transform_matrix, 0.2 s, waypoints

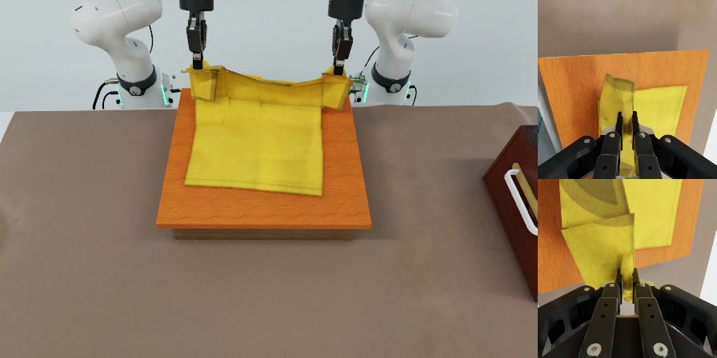R 269 -168 271, 49 -6 -87, 87 -5 50, 12. L 284 158 261, 38 -5 -92, 92 -5 38, 12. Camera 1051 -40 870, -59 3 -80, 4 100 1
right matrix: 0.069 0.867 0.494 0.269 0.997 -0.046 -0.059 -0.168 -0.029 0.497 -0.867 0.271; gripper: 0.012
left matrix: 0.066 0.922 0.381 0.284 0.998 -0.053 -0.045 0.158 -0.021 0.384 -0.923 0.261; gripper: 0.012

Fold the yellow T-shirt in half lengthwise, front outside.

right matrix: 0.096 0.839 0.535 0.240 0.995 -0.063 -0.079 -0.170 -0.033 0.540 -0.841 0.247; gripper: 0.000
left matrix: 0.025 0.891 0.454 0.257 1.000 -0.021 -0.015 0.160 -0.004 0.454 -0.891 0.237; gripper: 0.000
